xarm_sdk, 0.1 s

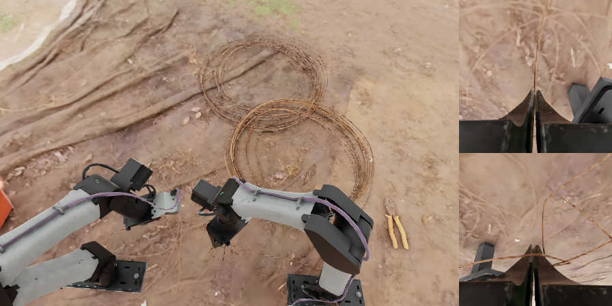R 102 4 361, -9 4 -100, -65 -76 3, 1. L 141 220 385, 9 -31 -95, -96 -26 -1, 2. Camera -102 -26 1157, 55 2 -84, 7 -100 3
right.set_servo_cartesian([101.8, 3.9, 361.0, 178.4, 5.1, -40.4])
right.set_gripper_position(8)
left.set_servo_cartesian([141.3, 220.2, 385.2, -179.6, -19.1, -74.8])
left.set_gripper_position(15)

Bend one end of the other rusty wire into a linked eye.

right.set_servo_cartesian([102.3, 6.5, 362.2, 179.2, 5.5, -40.3])
right.set_gripper_position(0)
left.set_servo_cartesian([141.4, 220.6, 385.1, -179.5, -19.0, -74.7])
left.set_gripper_position(0)
